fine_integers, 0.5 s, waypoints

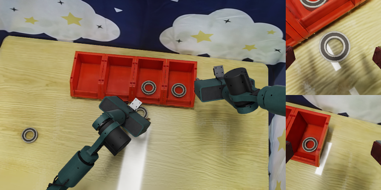R 529 -196 187, 59 17 -79, 28 -96 0, 85. L 433 35 64, 43 -27 -86, -54 -84 -1, 86. Camera 60 -32 1170, 37 4 -93, 12 -99 0
52917,-19631,18736,-28619,-4039,-9808,8538,43294,3515,6406,27875,-8242,7545,8600

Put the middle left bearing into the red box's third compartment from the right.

52914,-19631,18735,-28620,-4043,-9807,8582,44574,2445,1993,27879,-8096,7496,7209
